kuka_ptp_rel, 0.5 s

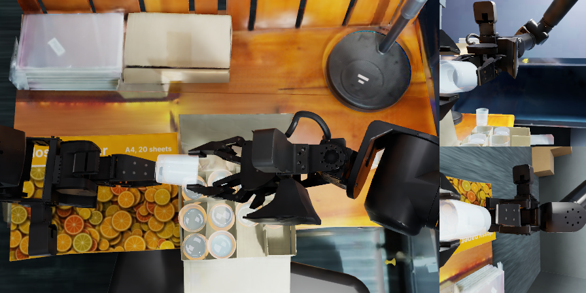R joints -43 -42 89 -105 -40 1 21, 299 86 209, -3 93 -37, 100 4 0, 43. L joints -38 64 -85 -87 -69 -39 57, 290 152 212, 4 -100 1, 0 -1 -100, 47. Camera 156 39 990, 23 2 -97, 9 -100 0

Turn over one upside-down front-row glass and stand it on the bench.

R: PTP_REL {A1 -0.32, A2 -3.89, A3 -0.10, A4 -1.28, A5 -0.13, A6 -1.05, A7 1.76}
R: GRIP(30.3)
L: PTP_REL {A1 0.35, A2 0.16, A3 -0.27, A4 1.02, A5 -1.23, A6 0.11, A7 1.86}
L: GRIP(48.6)
